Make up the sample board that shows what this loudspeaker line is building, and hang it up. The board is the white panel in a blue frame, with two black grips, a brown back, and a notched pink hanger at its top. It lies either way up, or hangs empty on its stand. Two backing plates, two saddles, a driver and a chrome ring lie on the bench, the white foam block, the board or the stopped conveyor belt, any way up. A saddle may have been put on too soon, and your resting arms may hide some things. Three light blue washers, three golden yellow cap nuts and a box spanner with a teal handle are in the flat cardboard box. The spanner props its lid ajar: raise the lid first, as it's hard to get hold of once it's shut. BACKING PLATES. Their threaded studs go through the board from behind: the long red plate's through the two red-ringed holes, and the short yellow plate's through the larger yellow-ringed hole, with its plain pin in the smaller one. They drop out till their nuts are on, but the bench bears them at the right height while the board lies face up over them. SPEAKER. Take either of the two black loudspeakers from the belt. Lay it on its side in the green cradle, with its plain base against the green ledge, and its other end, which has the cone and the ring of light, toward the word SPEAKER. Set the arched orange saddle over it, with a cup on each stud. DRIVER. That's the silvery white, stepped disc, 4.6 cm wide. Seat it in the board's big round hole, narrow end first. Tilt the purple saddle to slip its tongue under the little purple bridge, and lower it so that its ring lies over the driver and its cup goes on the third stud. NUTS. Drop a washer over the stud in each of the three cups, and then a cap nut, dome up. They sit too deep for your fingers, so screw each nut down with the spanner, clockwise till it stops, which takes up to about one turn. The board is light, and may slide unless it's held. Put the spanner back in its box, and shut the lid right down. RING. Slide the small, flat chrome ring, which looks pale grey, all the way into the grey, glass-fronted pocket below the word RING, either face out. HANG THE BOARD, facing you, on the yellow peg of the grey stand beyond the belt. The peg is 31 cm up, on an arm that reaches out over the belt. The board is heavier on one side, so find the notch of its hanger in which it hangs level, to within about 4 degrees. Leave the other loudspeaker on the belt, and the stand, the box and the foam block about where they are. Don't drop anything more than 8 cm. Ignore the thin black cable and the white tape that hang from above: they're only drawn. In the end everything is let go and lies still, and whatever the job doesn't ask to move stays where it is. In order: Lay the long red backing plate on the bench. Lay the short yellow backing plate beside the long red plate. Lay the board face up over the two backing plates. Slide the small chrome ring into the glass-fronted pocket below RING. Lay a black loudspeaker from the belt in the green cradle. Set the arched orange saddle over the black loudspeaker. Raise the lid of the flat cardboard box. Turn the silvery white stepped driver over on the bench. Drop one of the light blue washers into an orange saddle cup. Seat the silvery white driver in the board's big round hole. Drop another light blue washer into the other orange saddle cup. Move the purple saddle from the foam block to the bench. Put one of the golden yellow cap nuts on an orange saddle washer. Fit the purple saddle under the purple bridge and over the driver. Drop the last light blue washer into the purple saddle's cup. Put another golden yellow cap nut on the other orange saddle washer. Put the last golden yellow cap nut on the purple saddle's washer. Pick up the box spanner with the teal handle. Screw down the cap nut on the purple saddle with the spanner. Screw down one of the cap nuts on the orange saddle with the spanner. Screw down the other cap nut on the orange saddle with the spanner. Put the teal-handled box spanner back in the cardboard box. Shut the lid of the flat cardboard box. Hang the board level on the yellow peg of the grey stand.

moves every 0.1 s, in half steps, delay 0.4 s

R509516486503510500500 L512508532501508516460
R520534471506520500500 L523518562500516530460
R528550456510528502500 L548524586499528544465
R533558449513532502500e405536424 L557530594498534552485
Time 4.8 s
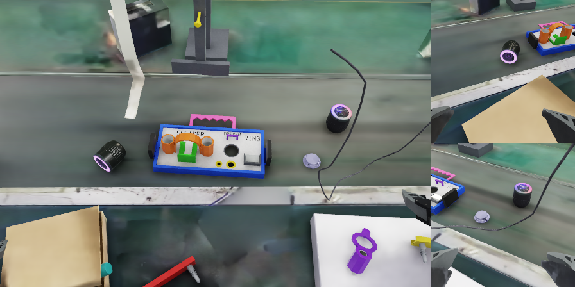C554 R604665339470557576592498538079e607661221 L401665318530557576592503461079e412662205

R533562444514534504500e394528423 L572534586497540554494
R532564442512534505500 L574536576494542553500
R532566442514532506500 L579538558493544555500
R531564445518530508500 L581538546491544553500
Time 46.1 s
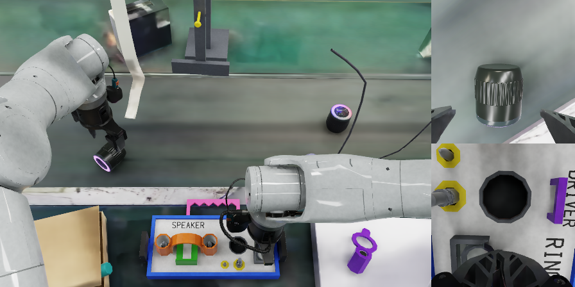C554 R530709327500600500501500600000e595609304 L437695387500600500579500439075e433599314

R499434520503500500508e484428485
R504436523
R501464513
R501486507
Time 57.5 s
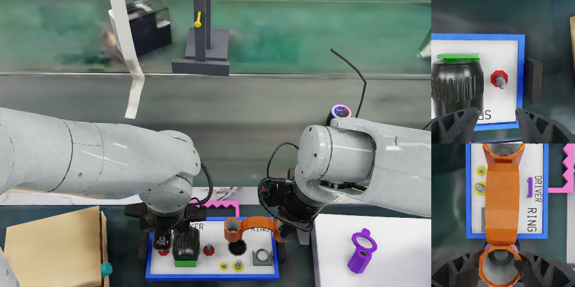C554 R534679325482598499503501600033e603585282 L475690328486599503401485505031e438569294

R409540498e413500556 L393478518504504531500
R429552499e420502545 L394478517505504533500
R469536501 L393478515502504533500e483504496
R492514500 L392478514502504533500e477508502
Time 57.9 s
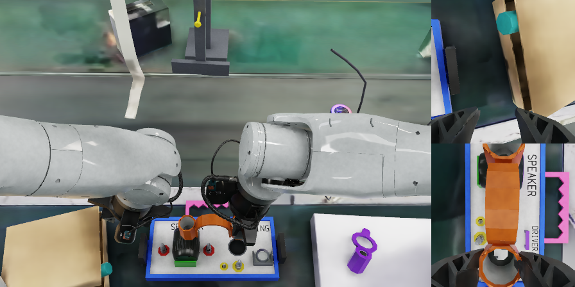C554 R512678325482598500503500600033e588583295 L453685332464593508407464507031e434567291

Re479476489 L407484510503502527500
Re475468487 L419486508502502523500
R504498504 L453494504501500513500
R499498501 L485500498
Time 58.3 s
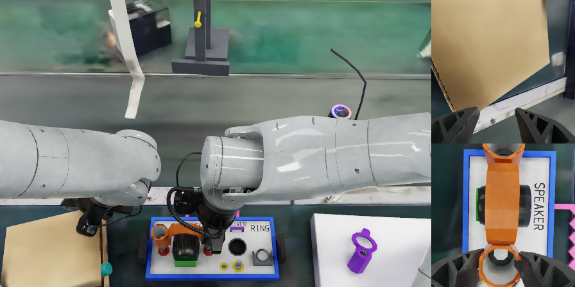C554 R501686325483598499501501600033e576583303 L431681336444582513419443509031e433567289

hold
hold
hold
hold
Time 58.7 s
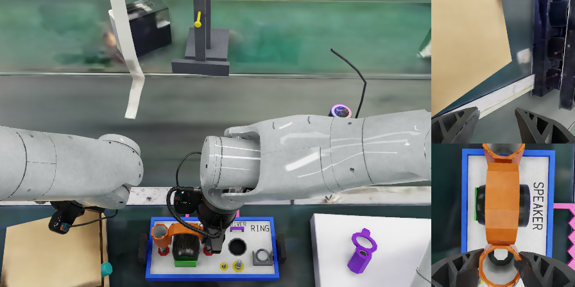C554 R501686325483599500502501600033e573581302 L419678338434574515427433509031e431567289

hold
hold
hold
R500522500
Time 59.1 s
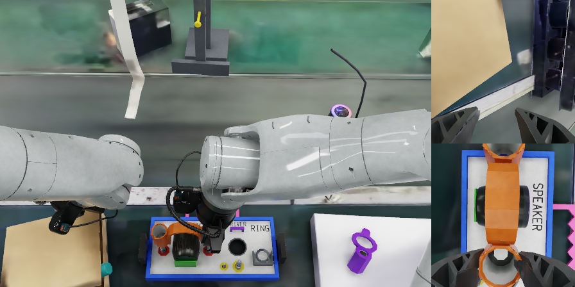C554 R500686325483598500502501600033e573580302 L419679337434574515427433509031e431567290

R500546500
R502552496
R502544496
R501540499
R501540499
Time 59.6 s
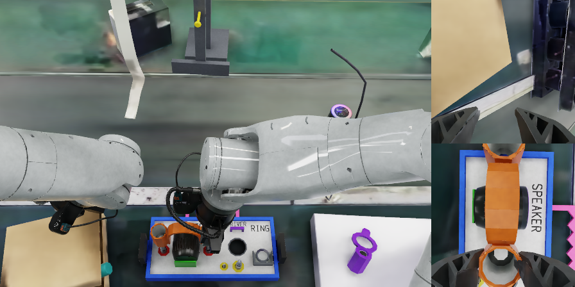C554 R500688325482598500502500600033e572581302 L418678337434574515427432509031e431567290

R500538497e487514512
R501538499e488516513
R503524497
R501510499
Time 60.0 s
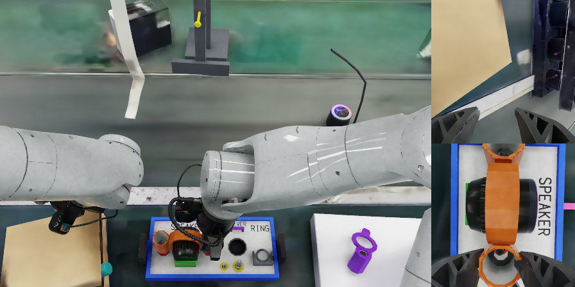C554 R500696325482598500502501600033e570585306 L418678338434574515427432509031e431567290

hold
hold
hold
hold
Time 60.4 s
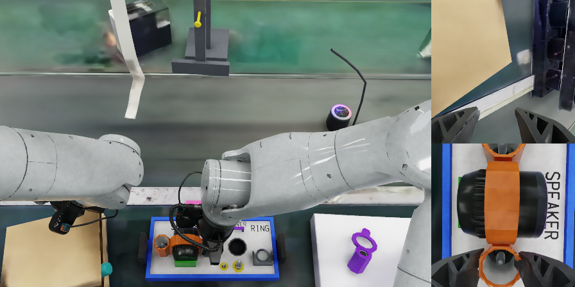C554 R500702325482598500502501600033e569588308 L418678338434574515427432509031e431567290

hold
hold
R500502497500498500514
R500502497500498500513
R500500497500500500511
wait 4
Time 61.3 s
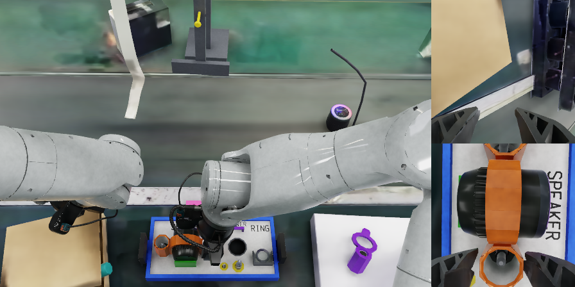C554 R500702325483598500501501600044e569588308 L418678338434574515427432509031e431567290

R503476503
R504456502
R504442502
R504442502
R503464503
R500486503
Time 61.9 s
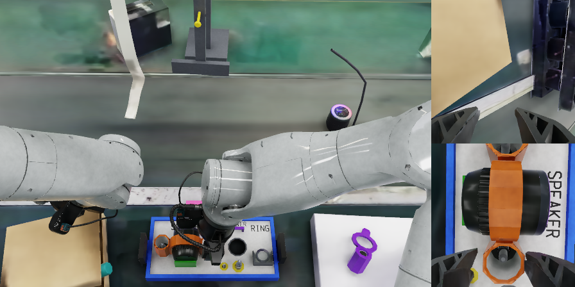C554 R501700325483598499501501600045e570586307 L418678338434574515427432509031e431567290

hold
hold
hold
R526504523501498489524
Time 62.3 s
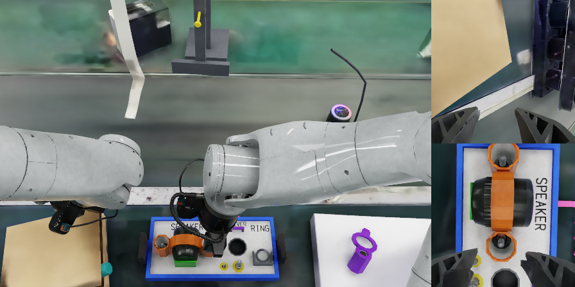C554 R501691325482598500501500600045e572582303 L418678338434574515427432509031e431567290

R550510547501498477524
R569512575503500470514 L522508491497492500500
R577514584503498468500 L544516480497484500500
R583514590505498463500 L569524476497480503500
R583516587504500462500 L580528469497476503500
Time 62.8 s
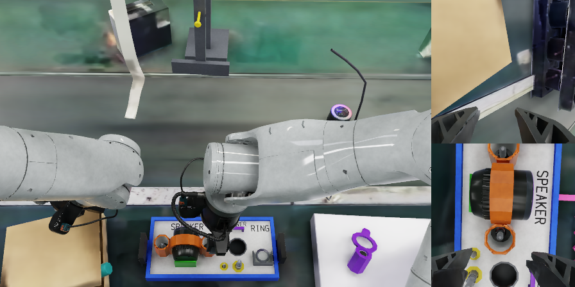C554 R505691327488599499500501600060e570581303 L418678338434574515427432509031e432568290

R583518584502500463500 L587532471497474503500
R583518584503498465500 L585532469496474504500
R583518584502498463500 L575528476496478504500
R583518581501498465500 L564524478497482503500
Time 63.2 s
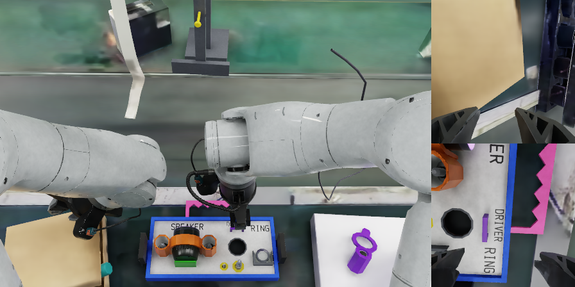C554 R518693341508600501498499600068e563580305 L426681333432573505427432502031e439569295

R583518584502498463500 L535514491499492501500e554508503
R585518583502498463500 L513506499e543494491
R580520581501498465500 L496496504
R580520581499498463500
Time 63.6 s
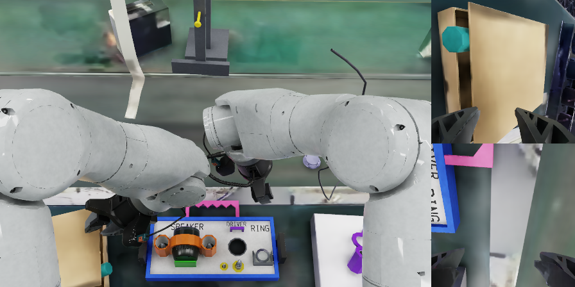C554 R537697360536593503496499600068e549587309 L444687326431571489430430488031e453576303

R572518572500498467500
R562520563502498472500e495614518 Le523494490
R535514536501498483500e504572510 Le523494490
R508518506
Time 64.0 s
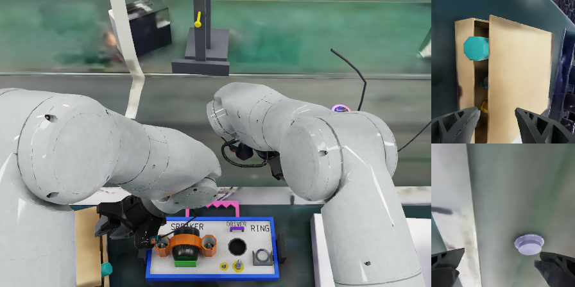C554 R554699376559581504494499600068e539601314 L447689325430571487430429487031e460576303

R499506499
hold
hold
hold
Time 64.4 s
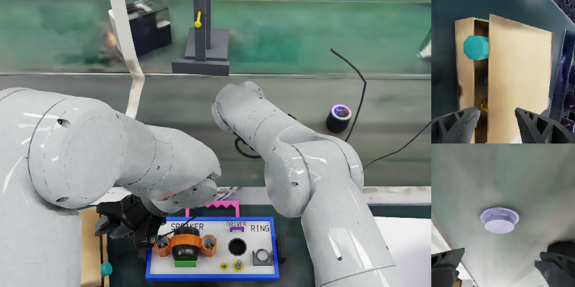C554 R564701386571570505493500600068e537618318 L446688325431571487430429487031e462575302

hold
hold
hold
hold
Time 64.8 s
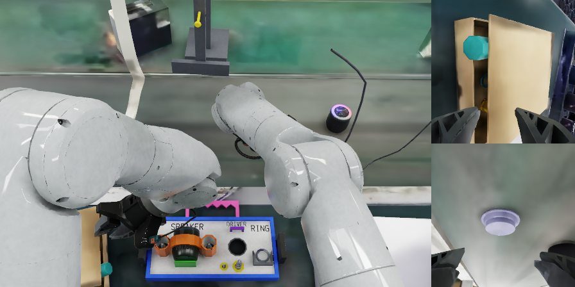C554 R564701386571570505493500600068e537618318 L446689325431571487430429487031e462575302

L480520496
L462540494
L451548487
L450548486
L469530490
L489510494
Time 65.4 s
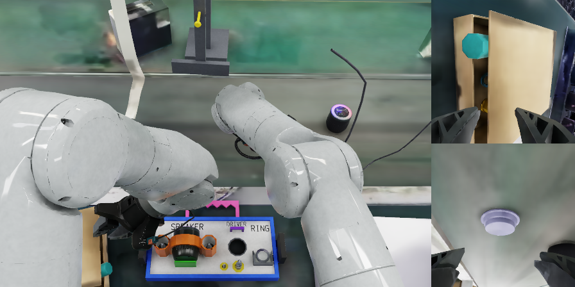C554 R564701386571570505493500600068e537618318 L444691325431571488430430488031e462576303

hold
hold
L492472500502500490500
L486442499504500480500
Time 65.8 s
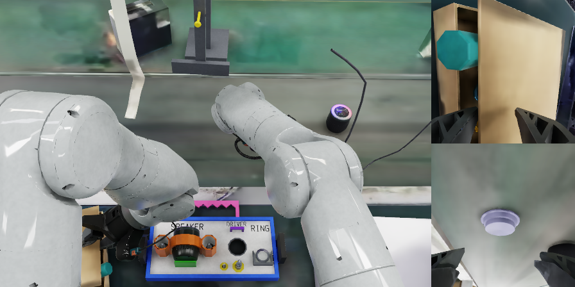C554 R564701386571570505493500600068e537618318 L437698323430571487430429488031e460580306

L475420499507498472500
L468414497509498471500e377428401
L452408492510498467500e353444374
L445410490509500462500
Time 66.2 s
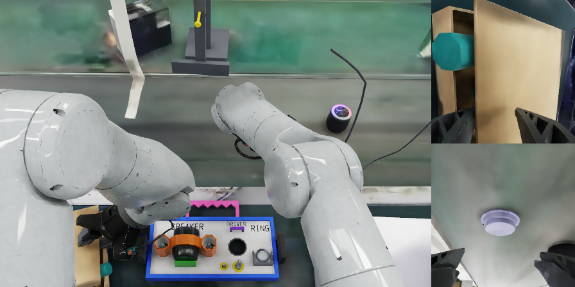C554 R564701386571570505493500600068e537618318 L436695323434574487427433488031e455576302

L429414486513502464500
L419418487518502466500
L409432482520502466500
L402442486525502467500e379602329
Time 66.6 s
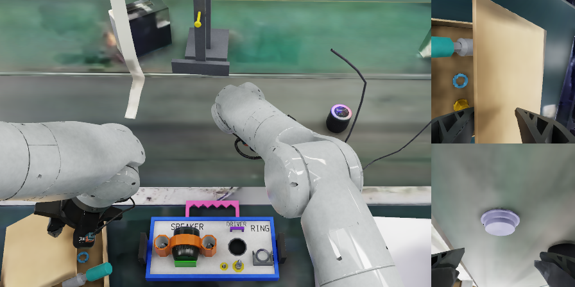C554 R564701386571570505493500600068e537618318 L429678322452587491414452486031e431564281

L397460484526498466500e477538357
L395470487528496465500
L367482468525490467500e571458423
L342490456526486466500e529502421
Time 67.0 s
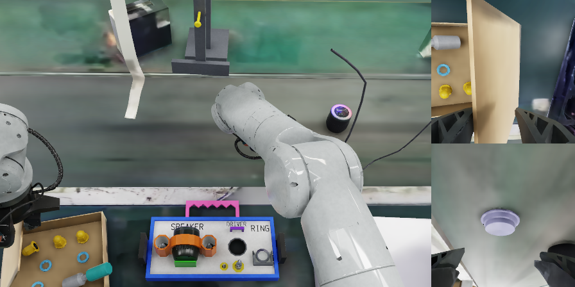C554 R564701386571570505493500600068e537618318 L411663318474597502404475486031e408567250

L334504447526480469500e501526429
L339520446524476473500e488534444
L368532454521472481500e486526472
L408536472515474490500
